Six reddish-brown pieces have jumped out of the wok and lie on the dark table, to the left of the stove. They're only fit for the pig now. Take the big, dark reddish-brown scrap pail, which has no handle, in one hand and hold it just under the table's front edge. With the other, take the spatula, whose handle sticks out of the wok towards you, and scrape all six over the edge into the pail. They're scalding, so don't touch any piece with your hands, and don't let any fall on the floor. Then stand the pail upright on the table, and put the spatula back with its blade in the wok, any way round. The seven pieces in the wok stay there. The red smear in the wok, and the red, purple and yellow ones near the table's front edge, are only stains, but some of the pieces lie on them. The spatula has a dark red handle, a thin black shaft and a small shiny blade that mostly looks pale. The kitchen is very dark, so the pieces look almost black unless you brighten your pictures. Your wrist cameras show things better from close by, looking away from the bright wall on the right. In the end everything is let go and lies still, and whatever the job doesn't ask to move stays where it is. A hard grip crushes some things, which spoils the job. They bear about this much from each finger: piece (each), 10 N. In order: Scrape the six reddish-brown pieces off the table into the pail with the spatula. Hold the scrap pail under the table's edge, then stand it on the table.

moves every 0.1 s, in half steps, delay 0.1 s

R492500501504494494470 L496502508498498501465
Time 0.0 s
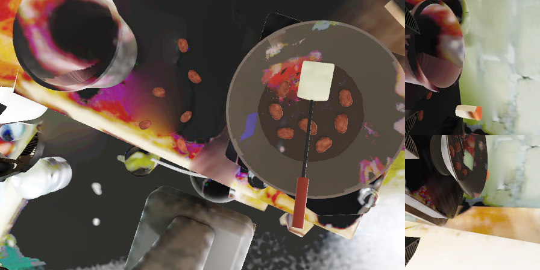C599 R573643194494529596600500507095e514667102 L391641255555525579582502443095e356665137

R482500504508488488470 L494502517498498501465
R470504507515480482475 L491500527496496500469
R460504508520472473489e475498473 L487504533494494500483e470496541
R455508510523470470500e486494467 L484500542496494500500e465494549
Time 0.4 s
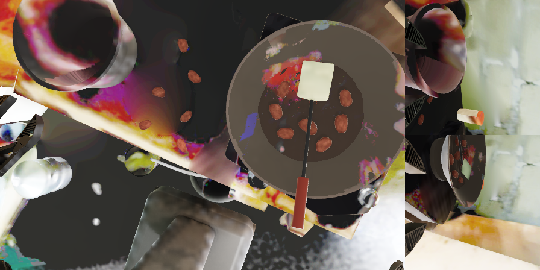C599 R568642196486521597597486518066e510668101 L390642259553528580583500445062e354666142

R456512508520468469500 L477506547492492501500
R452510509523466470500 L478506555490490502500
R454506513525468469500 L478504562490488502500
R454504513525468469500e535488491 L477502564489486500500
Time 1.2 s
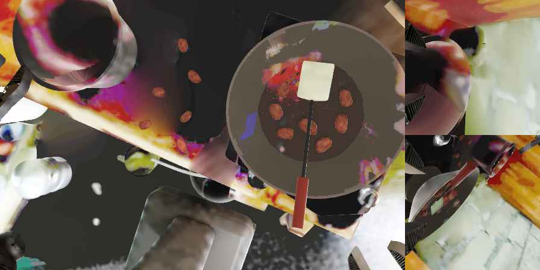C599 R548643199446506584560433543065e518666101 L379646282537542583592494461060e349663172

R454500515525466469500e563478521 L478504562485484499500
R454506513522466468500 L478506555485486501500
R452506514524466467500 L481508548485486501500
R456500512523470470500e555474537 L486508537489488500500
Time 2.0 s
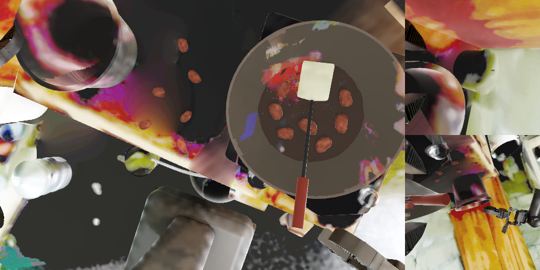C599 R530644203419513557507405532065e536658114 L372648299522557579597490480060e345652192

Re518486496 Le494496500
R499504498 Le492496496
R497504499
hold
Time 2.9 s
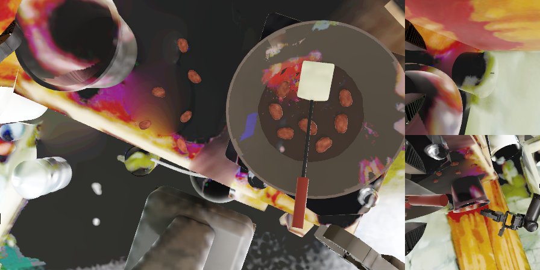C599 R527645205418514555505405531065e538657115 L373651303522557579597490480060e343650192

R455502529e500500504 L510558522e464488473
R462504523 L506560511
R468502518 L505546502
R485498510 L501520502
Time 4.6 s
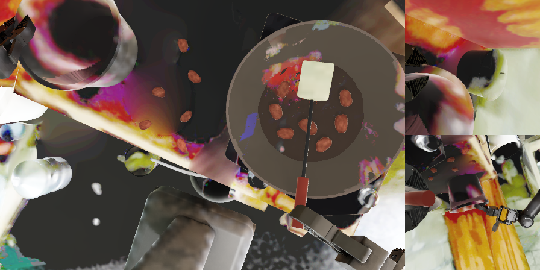C599 R519645211418514555504405530017e536659117 L374661306522557579597490480010e338649188

R500460500 L499472498
R501434497 L497456493
R501422497 L494444489e481478505
R499434498 L493452488e471474498
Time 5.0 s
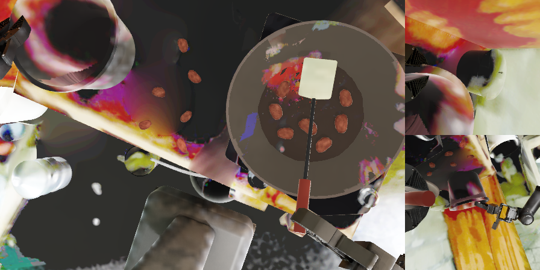C599 R519634211418514555505405531017e538657116 L374655304523558578597490480010e338648189

R499450498 L489468489
R501472497 L497486493
R502488499 L499492498
R502496499 L500494500e492494496
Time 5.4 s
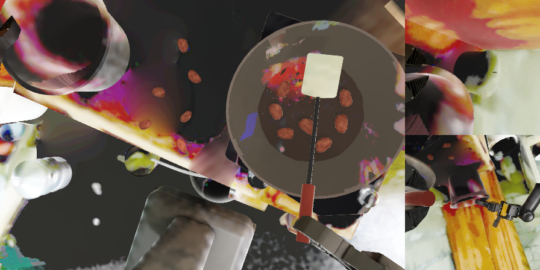C599 R518628211418514555504405531017e541655115 L373651302522558579597490480010e335645189

L501494502e492494496
hold
hold
hold
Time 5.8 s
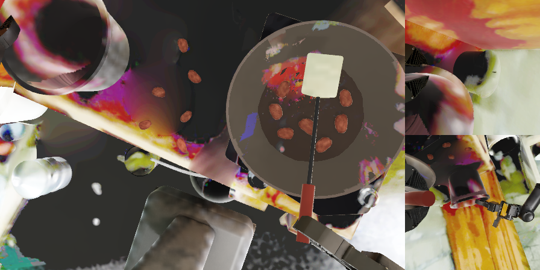C599 R519628210418514555504405531017e541655115 L373651303522557579597490480010e333644187

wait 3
R486494507496500500490 L497498475500504500490
R471488513 L493498453498508501490
R449480519494500500490 L487502419496514501490e455486436
R435472526490500502490 L482500396496518501490e446482413
R418466533487498500490 L477504376493520503490
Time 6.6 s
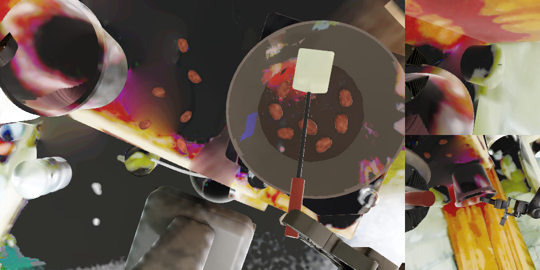C599 R510624215418516555506407537017e541655117 L372650288530558576595489470010e328644178

R409462536485498501490 L478506367493522503490
R405460538485500501490 L478504367494520502490e480496394
R406460539487500500490 L476504368495518504490e481486386
R405460538485498501490 L489520367491516505490
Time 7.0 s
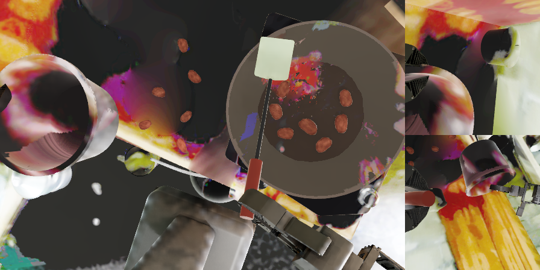C599 R495617223419520554508412546017e542654122 L369650264541561568589488457010e324643160

R403460538484498502490 L500536370489514506490
R403462538480500503490 L522554383488508507490e517492385
R404464536474502503490e487484597 L535572393486502509490e521482385
R413468530470502505490e481480599 L550590406484500508490
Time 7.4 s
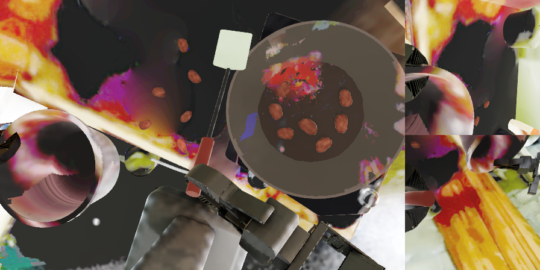C599 R477610232419527552512421560017e543651137 L371658239543567560586488451010e327643139

R418472526469504507490 L562596419484496508490
R437486526465506509490 L573598428483494506490e531498439
R446494522463504510490 L576600429483492506490e524488444
R462506523463506510490 L578604422481494507490
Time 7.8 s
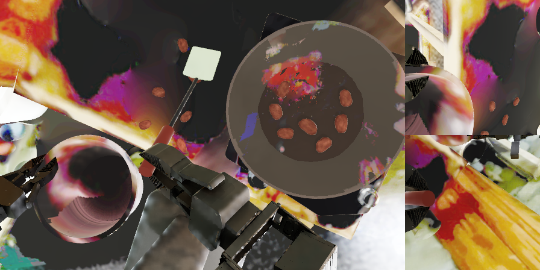C599 R463606238419534548520440577017e538646155 L382677225535576555590490457010e334644124

R472516523462508508490 L580600423481494505490
R478526525460508508490 L584594428482494503490e524500472
R479530529461508510490 L582594429484494504490e512494481
R485544533463506510490 L576584440484498504490
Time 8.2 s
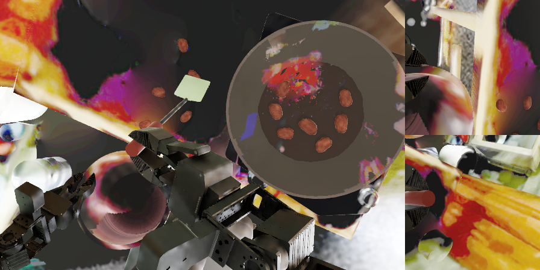C599 R458610244419541542529466589017e534642166 L396697212526583550593492465010e341646117

R490552536465506509490 L574566459485498501490
R496558536471504509490 L567538507494498500490
R499560532478502508490 L564522534495500498490e536570572
R503552525485500506490 L550506548e517556579
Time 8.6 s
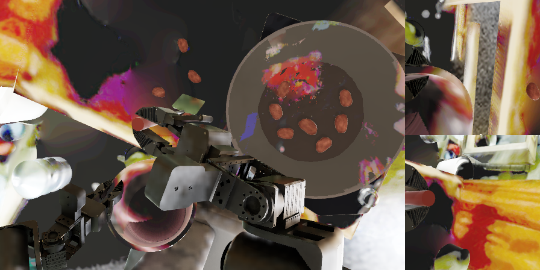C599 R457621251418545536534488593017e529641170 L409709208523587543594491468010e349654120

R501538515490500502490 L533502543
R500518506e506498498 L519500523
R496508501e508496499 L509500507e499504513
L503502497e491496504
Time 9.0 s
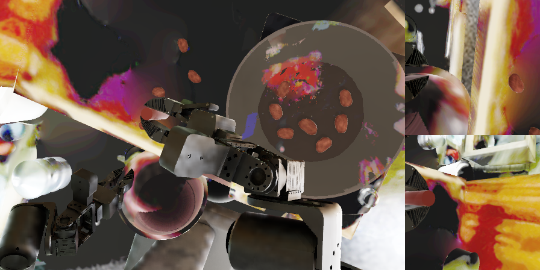C599 R457627254417545533535495594017e529643169 L415709215523587543594491468010e353662131

L501502497
L500502496
hold
hold
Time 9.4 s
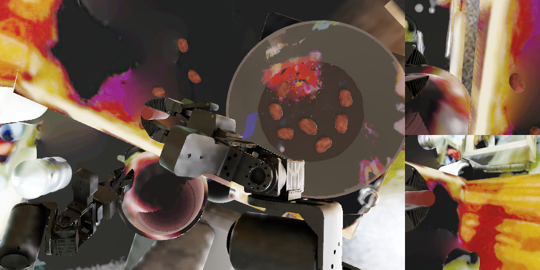C599 R457627254417545533535495594017e529642169 L415709215524587543594491468010e352661131

hold
hold
R500504500
R500508500
R502508499
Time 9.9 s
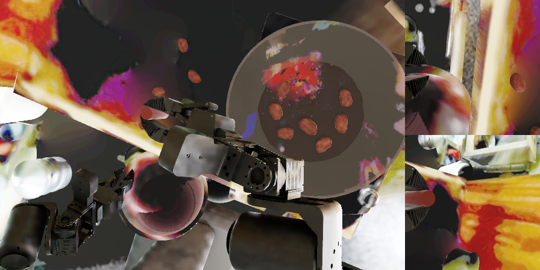C599 R457627254417545533534495594017e529642169 L415709214524587543594491467010e351661131

R502510499
R500512500
R500510500
R500510500
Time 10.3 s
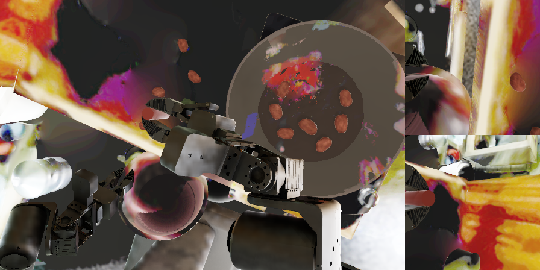C599 R457629253417545533534495594017e529643168 L415709214524587543594491467010e351661131

R503510501e512498493
R503510501e512496493
R503510501
R500500500
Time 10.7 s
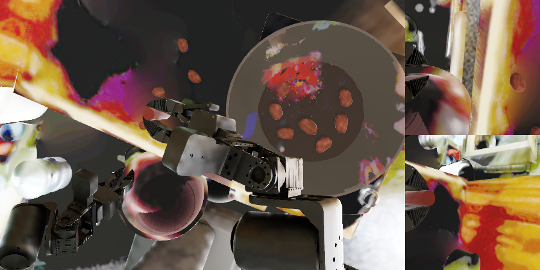C599 R457630254417545533534494594017e531643168 L415709214524587543594491467010e351661131

hold
hold
hold
R494498485499500503490
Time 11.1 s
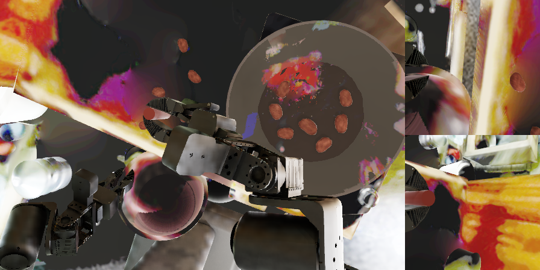C599 R457630254417545533535495594017e531643167 L415709214524587543594491467010e351661131

R489494472497498503490
R485494461493498503490
R484494457489500504490
R481496454489500506490
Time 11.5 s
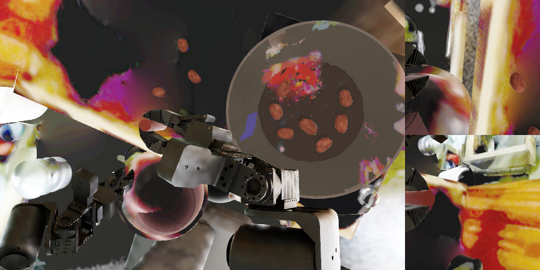C599 R455629248417546531534499594017e530644167 L415709214524587543594491467010e351661131

R483496455491500505490
R482496453489500504490
R482498453489500504490
R480498452491500505490e495510493
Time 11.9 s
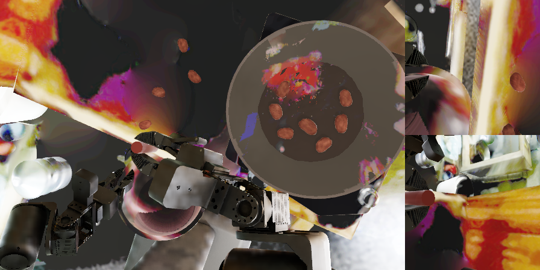C599 R451629237415546526534509594017e528646166 L415709214524587543594491467010e351661131

R482498451491500505490e495510493
R486498452493500503490
R482494451495500504490
R489482464
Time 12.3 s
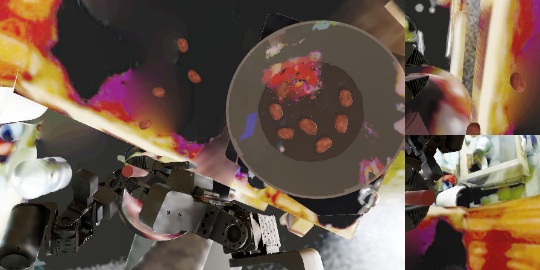C599 R447629227414545523533515593017e528647165 L415709214524587543594491467010e351661131

R499470479
R505476496e526470507
R506490504e514486503
R503500503
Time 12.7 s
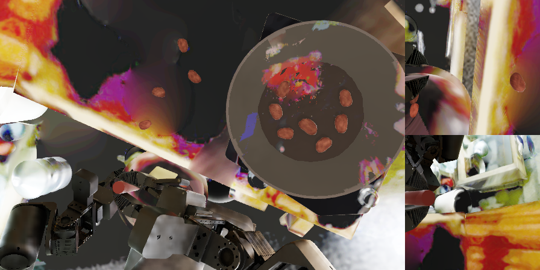C599 R446625223413544524534516593017e533643165 L415709214524587543594491467010e351661131

hold
hold
hold
R501488519499492498490
R501474538499486498490
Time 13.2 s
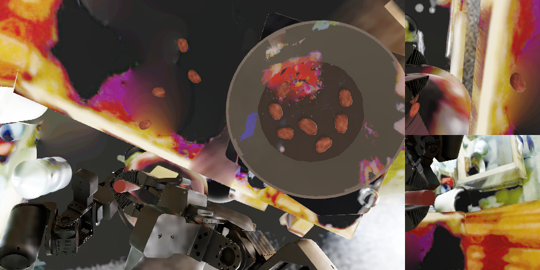C599 R446624224413544522532516593017e535641166 L415709214524587543594491467010e351661131

R510476571503488497490
R513484585506490498490e531424525
R518498604509494496490e514434527
R521504620513494495490
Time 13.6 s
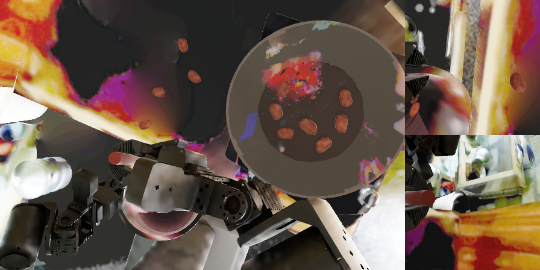C599 R447620238412544516523512596017e540628171 L415709214524587543594491467010e351661131

R521506625513494495490
R522506626513496495490
R524506628513496495490
R525506629513496495490
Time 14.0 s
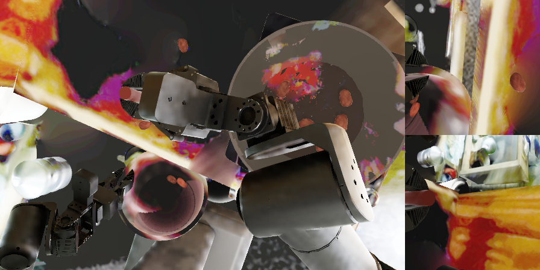C599 R451620263412545517519500598017e535618180 L415709214524587543594491467010e351661131

R524506621511496496490
R522506611510498498490
R520514587508500499490
R517522562504500499490
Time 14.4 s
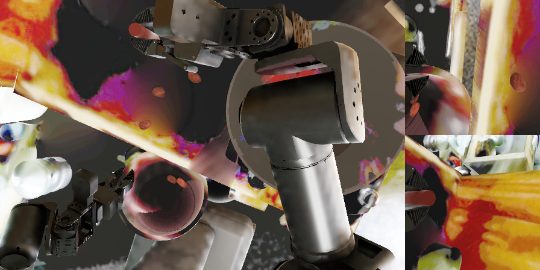C599 R455621286412545517514490599017e519608191 L415709214524587543594491467010e351661131

R513536534
R513550517
R505540485
R496520461
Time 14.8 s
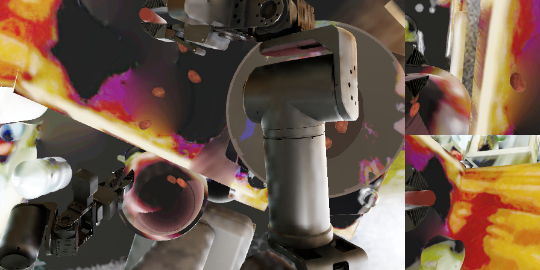C599 R456628292412544518515489598017e511604193 L415709214524587543594491467010e351661131

R489504436
R481500420
R480500413
R481498415
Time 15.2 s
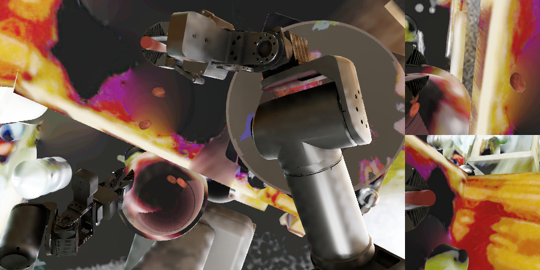C599 R455630280413545518515490598017e529611185 L415709214524587543594491467010e351661131

R484496416498494501490
R489496419498492501490
R492494426496494501490
R492496433494496500490
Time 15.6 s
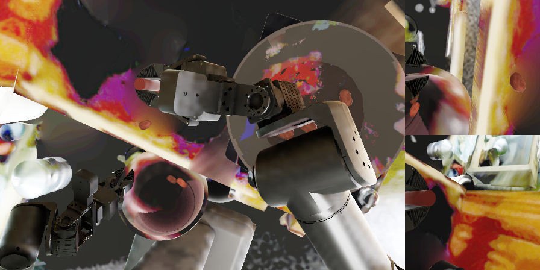C599 R453630264412545515512491599017e540615177 L415709214524587543594491467010e351661131

R492494439492498501490
R494492443492498501490e517516477
R494494445492500501490e515516477
R492494445490500502490
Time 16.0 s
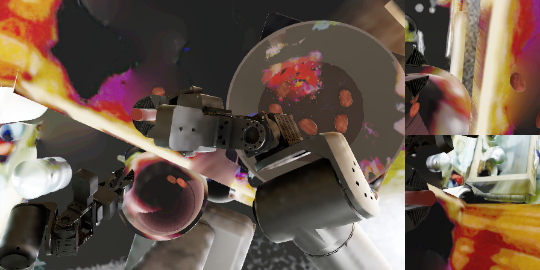C599 R451629250412546510511499599017e546616171 L415709214524587543594491467010e351661131

R495496446490500502490
R495496446490500502490
R494496445490500502490
R492496445492498501490
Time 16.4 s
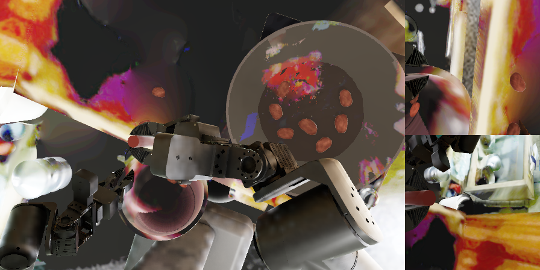C599 R450629240411545507511506599017e549617167 L415709214524587543594491467010e351661131

R495498446492498501490
R495500446490500502490
R496498450490500502490e506518483
R495496453492500501490e503518486
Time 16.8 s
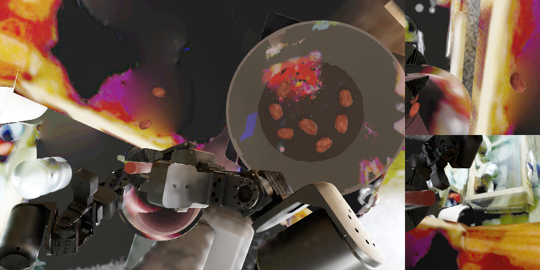C599 R449629229411545504511514598017e552618162 L415709214524587543594491467010e351661131

R493480464
R493470475
R498478490
R499490498
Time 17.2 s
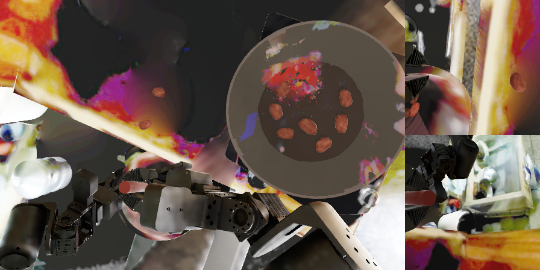C599 R448625222410544502511516598017e553620161 L415709214524587543594491467010e351661131

hold
hold
hold
R502492506500510500490 L493500505
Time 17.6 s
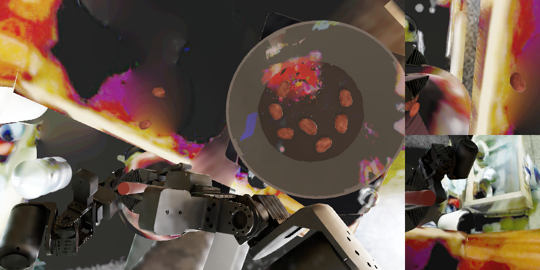C599 R448625222411545502511517598017e553619161 L415709214524587543594491467010e351661131

R504486509500518500490 L486500507
R503482514500526500490 L474500510e453480518
R504480518500530500490 L467502510e443472519
R497482527504522499490 L456504514
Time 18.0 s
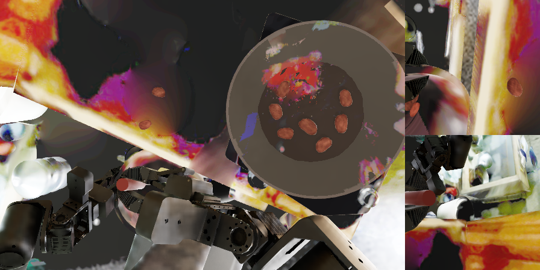C599 R448622225412545516526517595017e553620161 L412709216524587543594490467010e346659133

R491486538507516497490 L455504517
R479492559511508496490 L448502521
R471496577515500494490 L446502520501498504490e459468509
R462502593519498493490e451502557 L448502520e460468508
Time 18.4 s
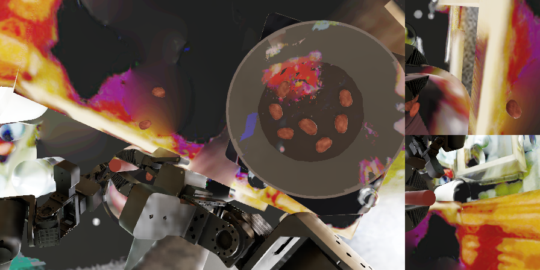C599 R446620235415546528536509593017e549620166 L403709220524587543594490467010e339654134

R461506602521498492490e444500557 L454504515
R461506596517498494490 L460502513
R466510592517500494490 L464502513
R473516572513500495490 L474502510
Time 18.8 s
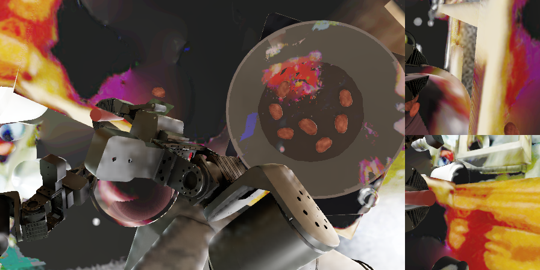C599 R438620258418545535535491593017e539619177 L394709223523587543594491467010e333649135

R480526550507500495490 L479502508
R490536529 L489500504
R495546515502500499490 L493500503
R493538492
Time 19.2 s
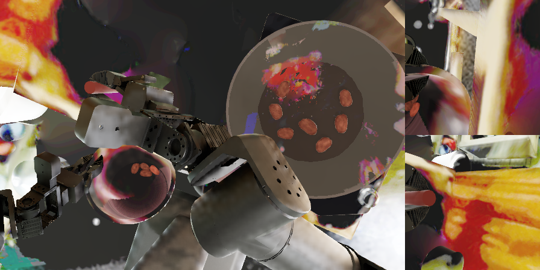C599 R435625265419545537535487593017e535619180 L392709224523587544594491467010e331648135

R491524476494500500490
R485504459493498503490
R482496453493500503490e497524493
R481496449491500504490e493526492
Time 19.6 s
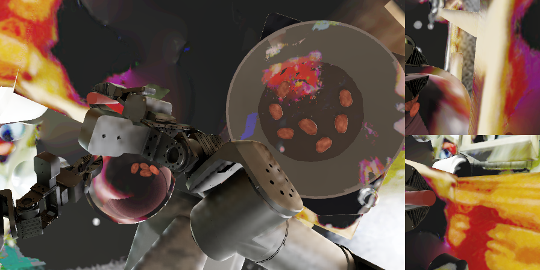C599 R433629259418546535535491593017e535622178 L392709224523587544594492468010e331648135

R478494446491498505490
R480494448491500505490
R480494448491500505490
R479496448493498503490
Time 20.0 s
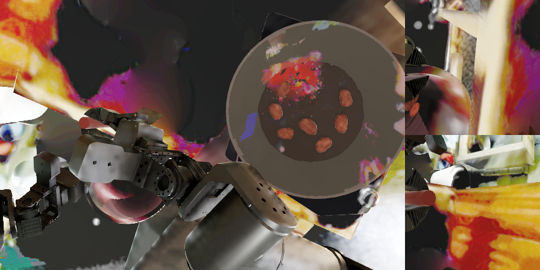C599 R428628247417546531535500594017e534627177 L392709224523587544594492468010e331648135

R479496450493498503490
R479496448493500505490
R480498446493500505490
R480496446493498503490
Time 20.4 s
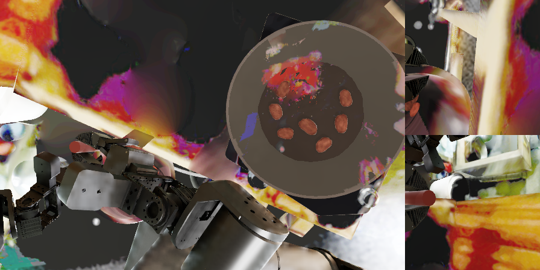C599 R425628238416546529535505594017e532630176 L392709224523587544594492468010e331648135

R479492450494500502490
R484480463e505490502
R488472474e517470506
R500482496
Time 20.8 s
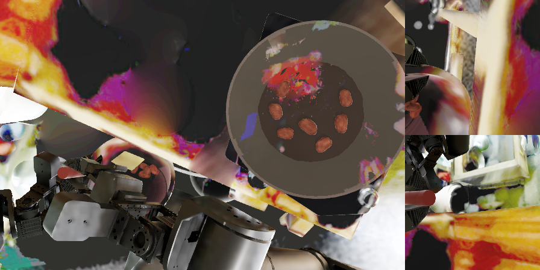C599 R421625228415546527535509593017e530632176 L392709224523587544594492468010e331648135

R500496500
hold
hold
hold
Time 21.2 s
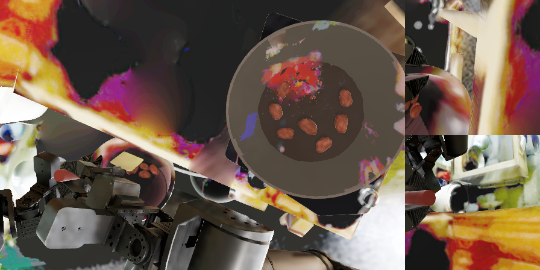C599 R421624227415546527535508593017e531630177 L392709224523587544594492468010e331648135

hold
R508488504506498500490 L489500483
R517476506512498498490 L479500467
R533460509523496493490 L468494454
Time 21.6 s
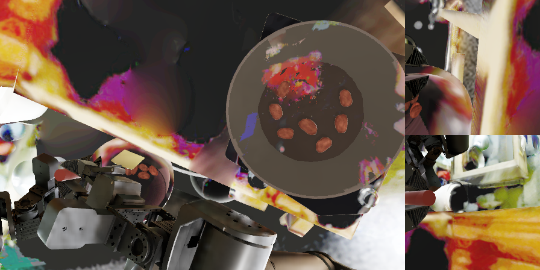C599 R423622228415545528534505594017e534627176 L390709221523587544594492467010e330644131

R544448514531494491490e551448487 L462486450500502500490
R551444517536494489490e559446476 L459470470502504499490
R556450518540492487490 L460456489506504498490
R560460512540492487490 L461430521511504496490
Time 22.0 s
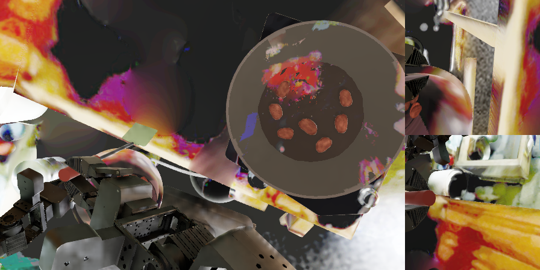C599 R431613231417544534529482594017e542620173 L384705215526586544593490465010e327634123

R564468510540492487490 L460416536513506495490
R567480503543492488490 L456402553515508494490
R573488496544492488490 L455398555517510494490
R576504486544494488490 L453396558518508496490
